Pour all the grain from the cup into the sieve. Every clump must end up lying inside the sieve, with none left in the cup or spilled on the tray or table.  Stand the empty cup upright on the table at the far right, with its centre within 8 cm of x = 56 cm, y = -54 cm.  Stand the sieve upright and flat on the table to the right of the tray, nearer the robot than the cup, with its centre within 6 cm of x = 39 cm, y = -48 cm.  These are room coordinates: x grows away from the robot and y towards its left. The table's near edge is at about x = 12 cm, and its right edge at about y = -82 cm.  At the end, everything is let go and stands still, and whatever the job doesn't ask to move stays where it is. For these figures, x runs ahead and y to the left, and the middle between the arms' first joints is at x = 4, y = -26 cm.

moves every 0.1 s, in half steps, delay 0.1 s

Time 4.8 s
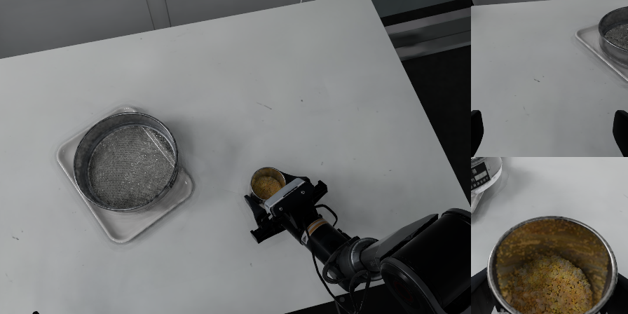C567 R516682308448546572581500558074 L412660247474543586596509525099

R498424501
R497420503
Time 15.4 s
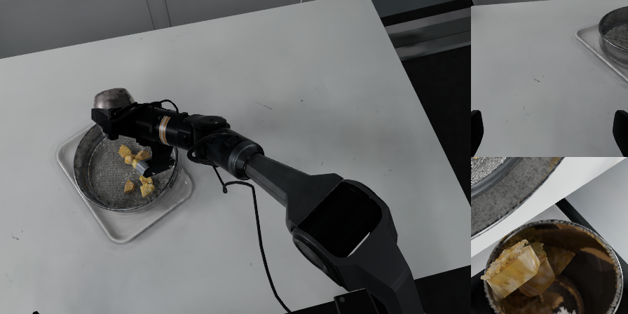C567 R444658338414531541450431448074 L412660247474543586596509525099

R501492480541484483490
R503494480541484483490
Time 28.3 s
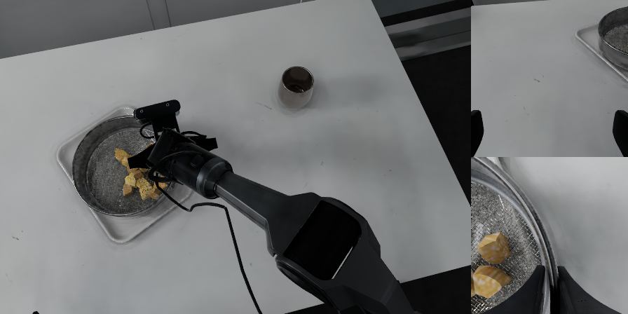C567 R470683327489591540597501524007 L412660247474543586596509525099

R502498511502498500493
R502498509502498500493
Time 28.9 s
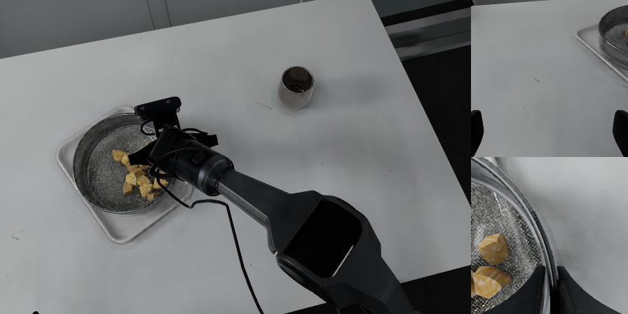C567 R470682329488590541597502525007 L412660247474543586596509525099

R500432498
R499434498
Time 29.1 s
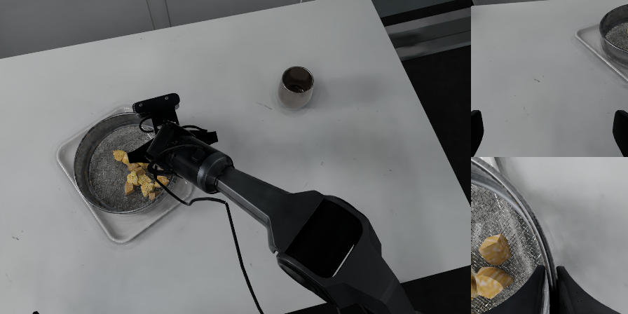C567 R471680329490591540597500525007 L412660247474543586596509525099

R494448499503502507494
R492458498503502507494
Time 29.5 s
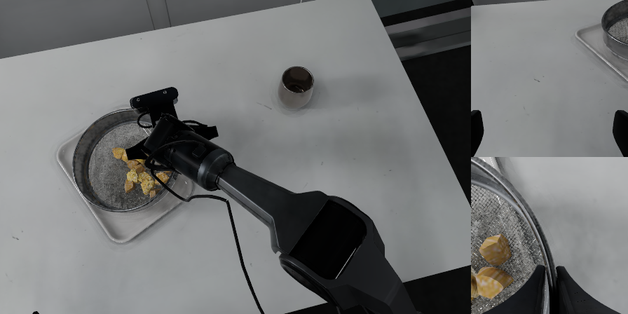C567 R471676329490591540597499526006 L412660247474543586596509525099

R492470498503502507494
R492470498503502507494
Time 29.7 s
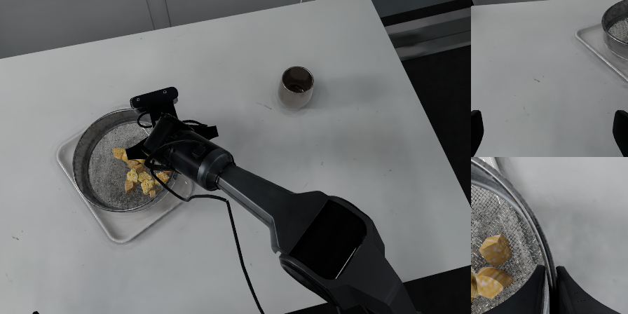C567 R471676329491591540597499526006 L412660247474543586596509525099

R492474498501502506494
R495482497
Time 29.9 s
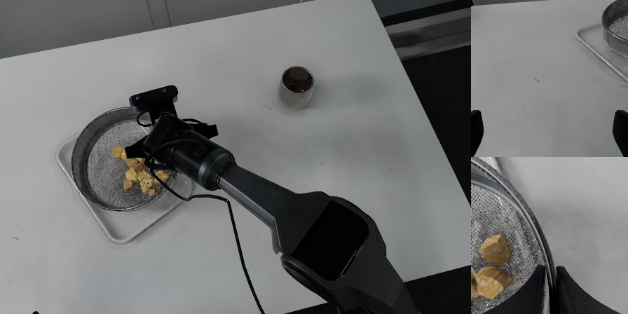C567 R471674329490591541597499526006 L412660247474543586596509525099

R497492497
hold
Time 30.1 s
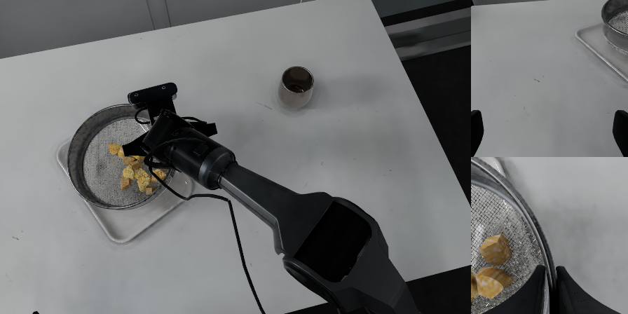C567 R470672329488590541597501525006 L412660247474543586596509525099

hold
hold
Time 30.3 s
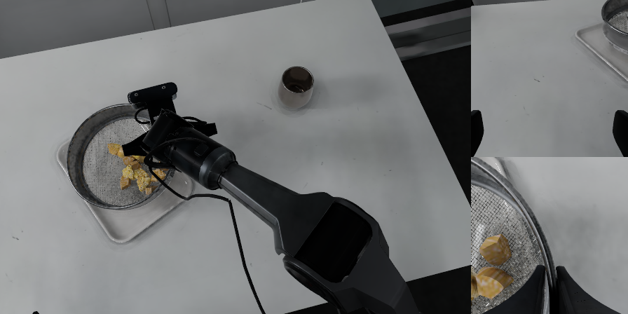C567 R470672329488591541597501525006 L412660247474543586596509525099

R511502498
R521500497
R548500495
R572502499
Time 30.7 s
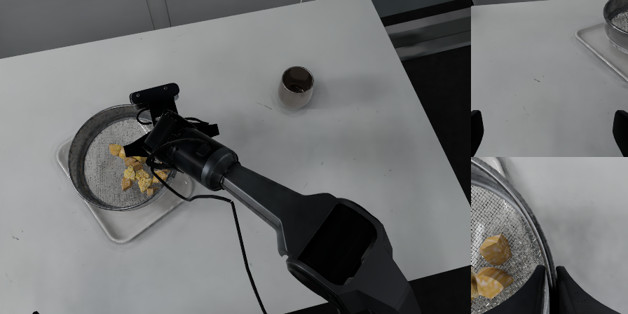C567 R472671328488591541597501525006 L412660247474543586596509525099

R603506498500502502494
R624506498
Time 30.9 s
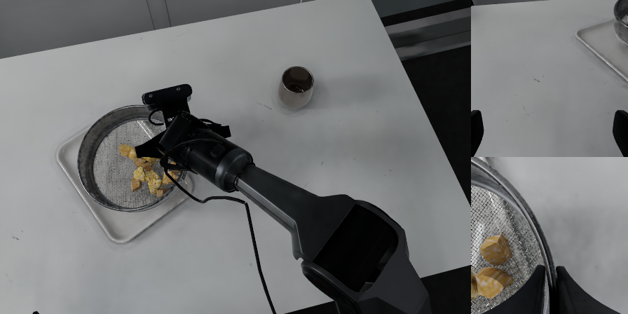C567 R479671327488591540597502524006 L412660247474543586596509525099

R635508495498500501494
R639510494
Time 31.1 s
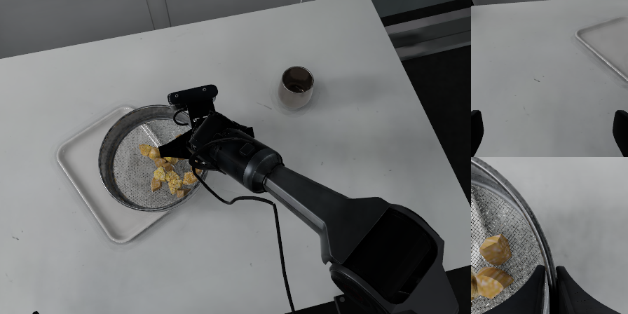C567 R489671327488591540597503522006 L412660247474543586596509525099

R640512492498498501494
R640516490
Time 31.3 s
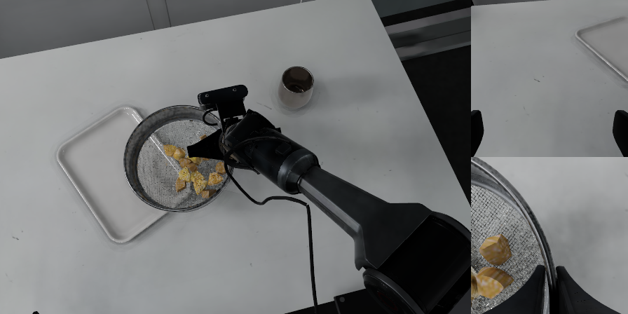C567 R501671326488591539598503522006 L412660247474543586596509525099

R640520490498498501494
R640524490
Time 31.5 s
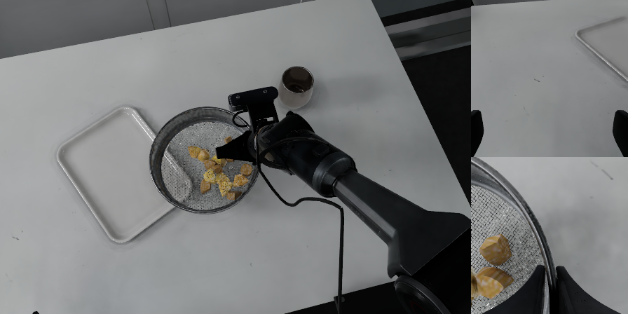C567 R513671325488592538598504521006 L412660247474543586596509525099

R636530489498498501494
R634534489
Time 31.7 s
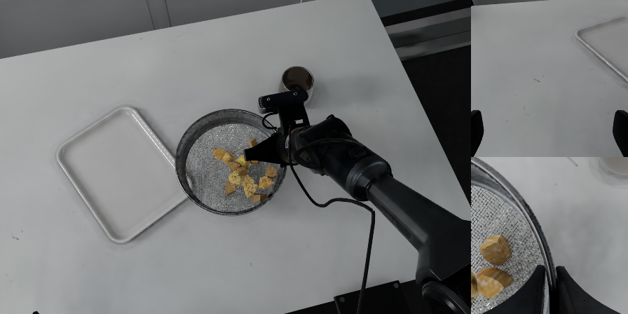C567 R525672325487592537598506521006 L412660247474543586596509525099

R622540488500498502494
R612546487
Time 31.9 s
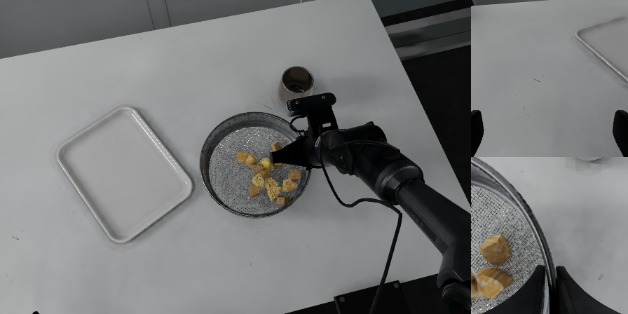C567 R536674324486592537598507520006 L412660247474543586596509525099

R587552490
R568554489498498500494
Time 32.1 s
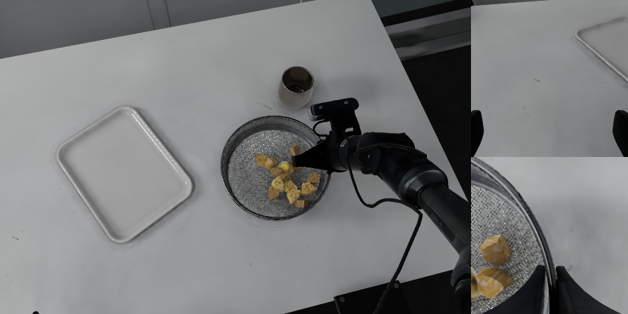C567 R545677323485592537598508521006 L412660247474543586596509525099

R543552492
R529554490
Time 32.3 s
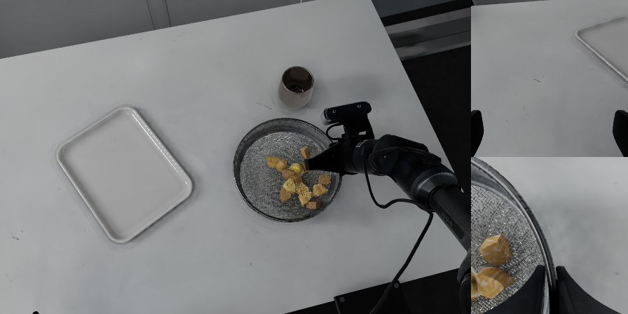C567 R550679323484591539597508522006 L412660247474543586596509525099

R515548487
R510542486494500499494
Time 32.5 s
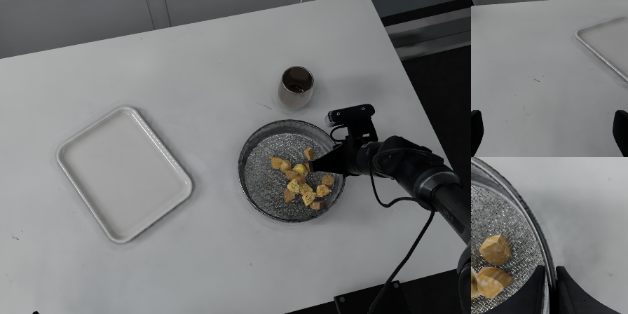C567 R551682324484591539597508522006 L412660247474543586596509525099

R508534485494500499494
R508530485492500498494
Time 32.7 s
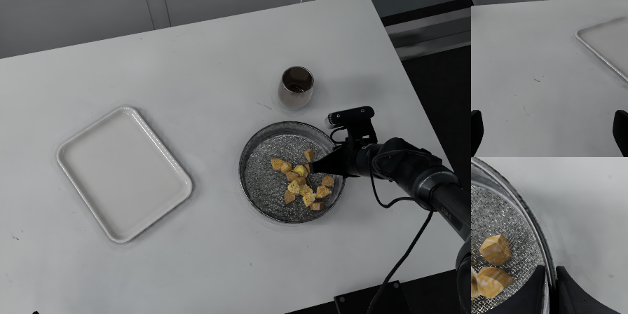C567 R552683324484590539597508522006 L412660247474543586596509525099

R506528485492500498494
R506526485492500500494
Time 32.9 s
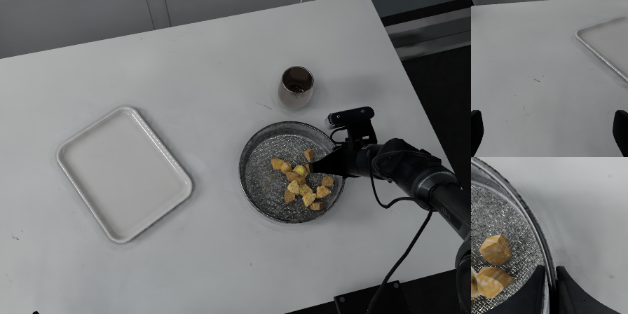C567 R552684324484590539597508522006 L412660247474543586596509525099

R506526485492500498524
R506524485492500498524
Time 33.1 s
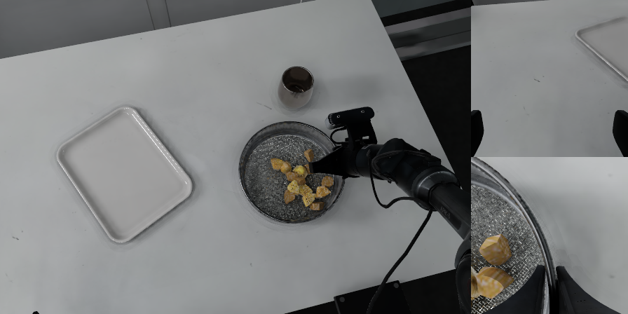C567 R552684324484590539597508521010 L412660247474543586596509525099

R506522485494500499516
R505518487494498499500
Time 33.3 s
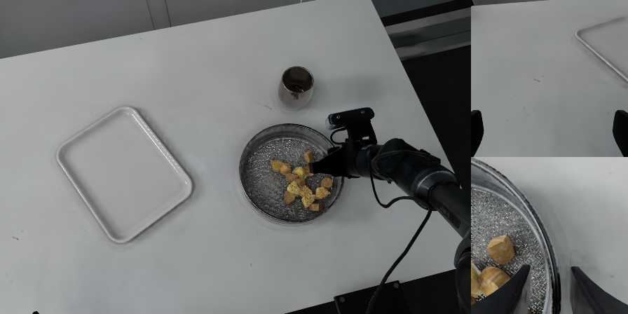C567 R552685323484591539597509521028 L412660247474543586596509525099

R504512491
R501506496
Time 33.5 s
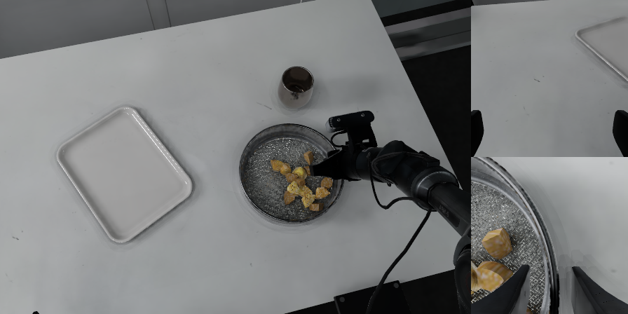C567 R552686322484591537597509521029 L412660247474543586596509525099

R499504498
R500490492
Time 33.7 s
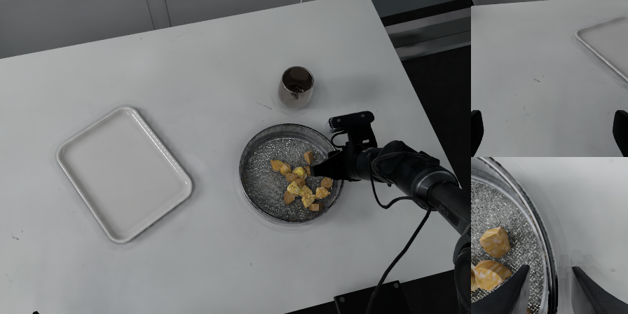C567 R553686322484592537597509521029 L412660247474543586596509525099

R503478488
R507448479
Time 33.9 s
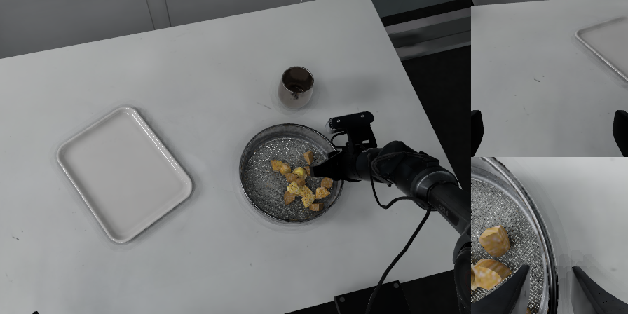C567 R553686322484592537597508521029 L412660247474543586596509525099

R511420470
R515404464
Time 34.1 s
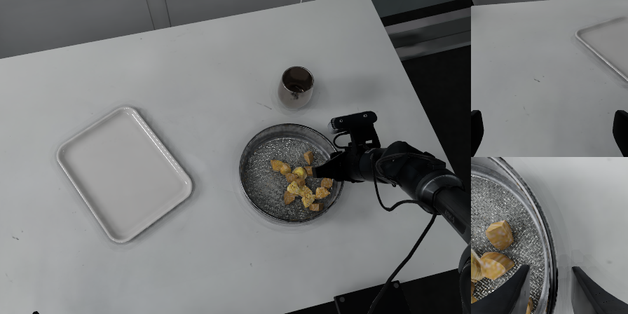C567 R553682320484592536597508522029 L412660247474543586596509525099

R515400464
R512416476
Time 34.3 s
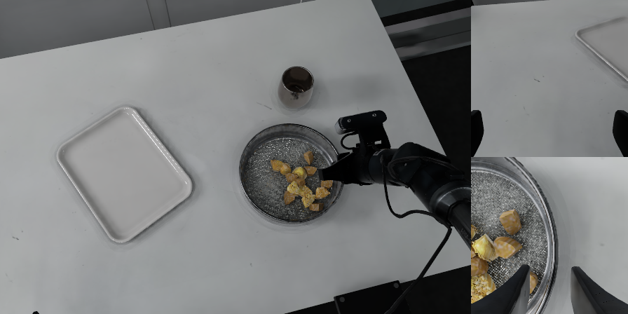C567 R554675317484592536597509522029 L412660247474543586596509525099

R510434484
R506458493
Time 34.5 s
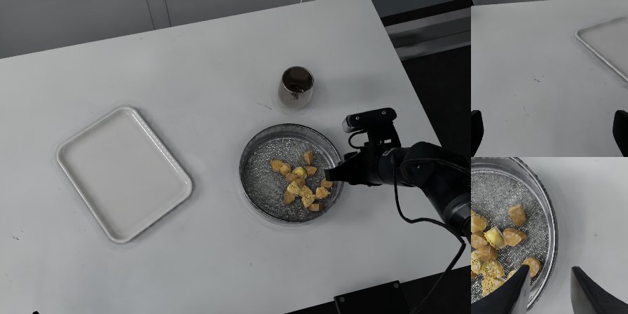C567 R555669314484592535597509522029 L412660247474543586596509525099

R504474501
R501480504
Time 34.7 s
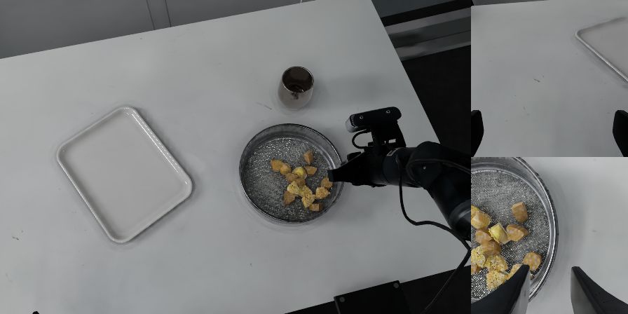C567 R556667313484592535597509522029 L412660247474543586596509525099

R503482507
R503482507
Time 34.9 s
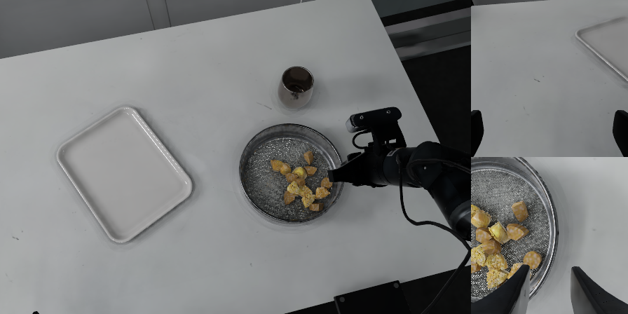C567 R556667313484592535597509522029 L412660247474543586596509525099

R500482508
R501486506
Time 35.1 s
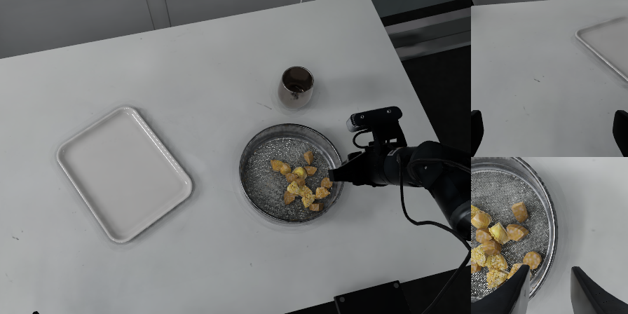C567 R556667313484592535597509522029 L412660247474543586596509525099

R499492504
R500496500
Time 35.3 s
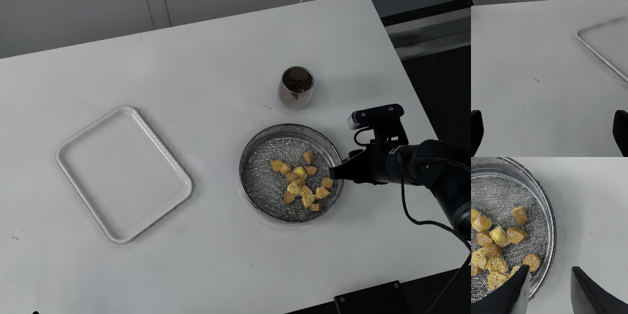C567 R556665314484592536597509521029 L412660247474543586596509525099

hold
hold
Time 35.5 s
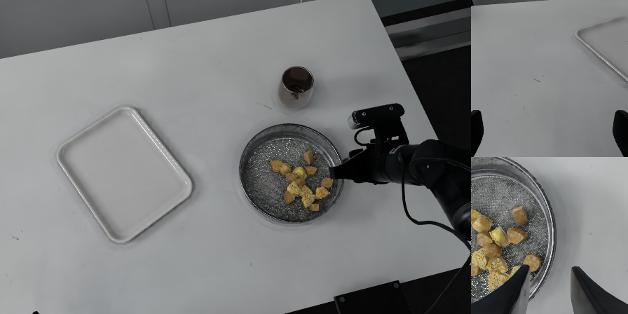C567 R556665314484592536597509521029 L412660247474543586596509525099

hold
hold
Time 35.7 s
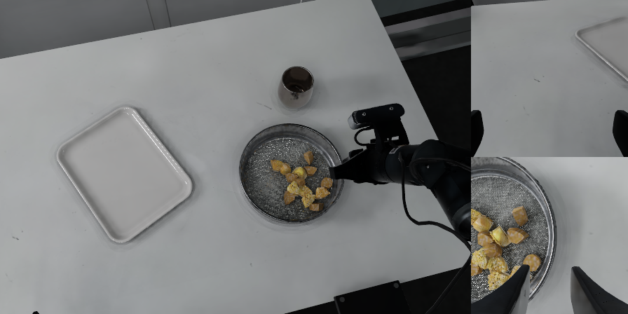C567 R556665314484592536597509521029 L412660247474543586596509525099

hold
hold
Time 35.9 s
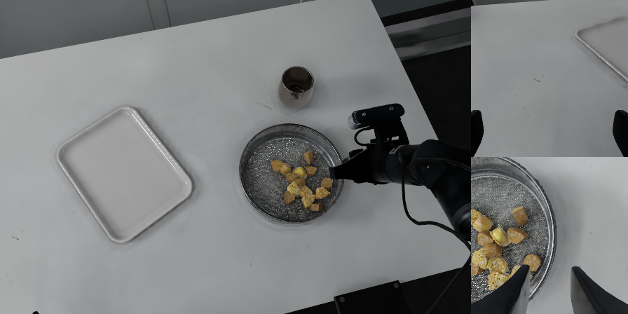C567 R556665314484592536597509521029 L412660247474543586596509525099

hold
hold
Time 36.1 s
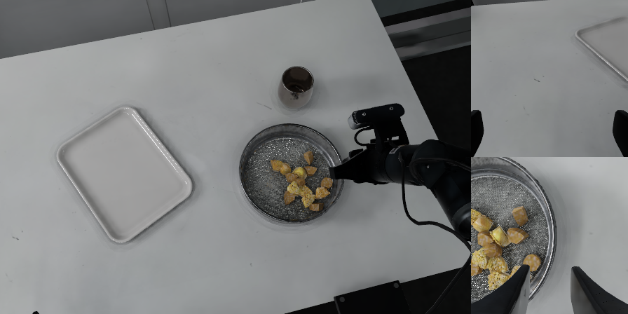C567 R556665314484592536597509521029 L412660247474543586596509525099

hold
hold
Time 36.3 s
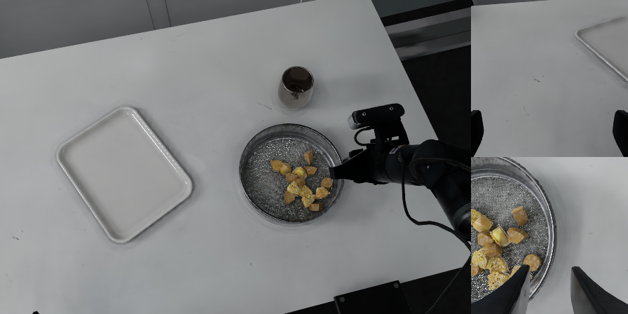C567 R556665314484592536597509521029 L412660247474543586596509525099

hold
hold
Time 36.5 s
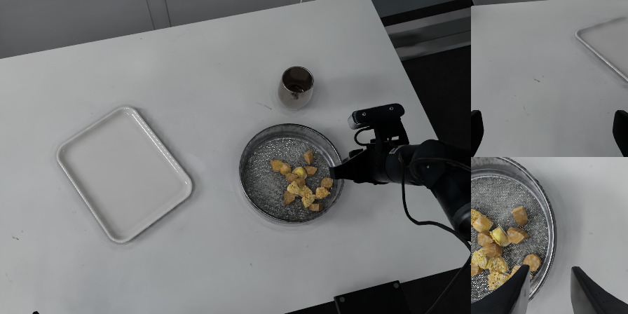C567 R556665314484592536597509521029 L412660247474543586596509525099

hold
hold
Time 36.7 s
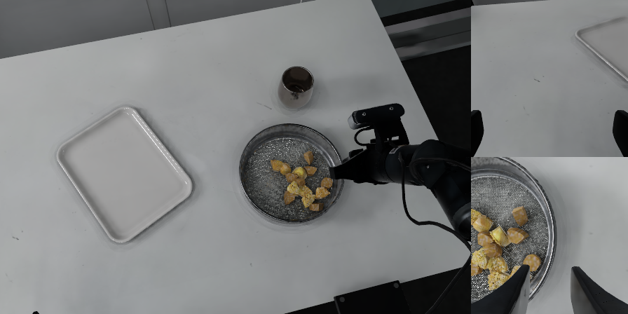C567 R556665314484592536597509521029 L412660247474543586596509525099

done
